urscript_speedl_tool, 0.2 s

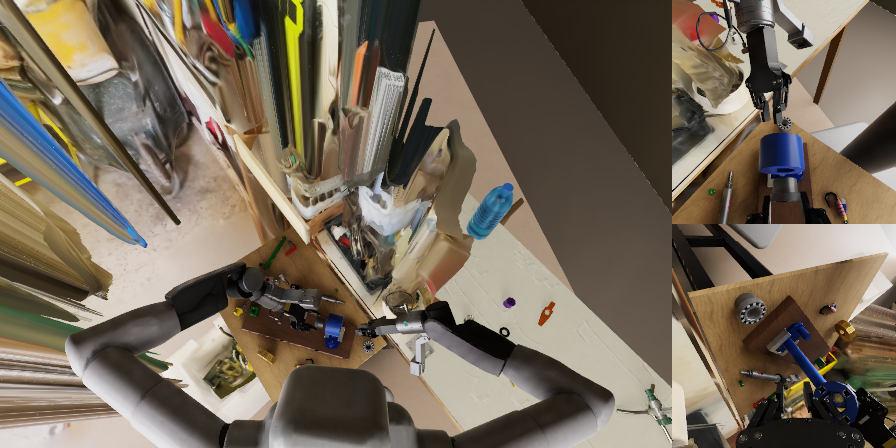R 86 1134 263, -72 69 9, -60 -55 -58, 22. L -53 1101 279, 61 78 -15, -25 0 -97, 35. Camera 1202, 1 88 47, 100 -1 0

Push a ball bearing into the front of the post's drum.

speedl(in_tool([-0.039, -0.002, -0.024, -0.17, -0.14, 0.19]), a=5) # right
rq_move(179) # right
speedl(in_tool([0.000, 0.000, 0.000, 0.00, 0.00, 0.00]), a=5) # left
rq_move(255) # left
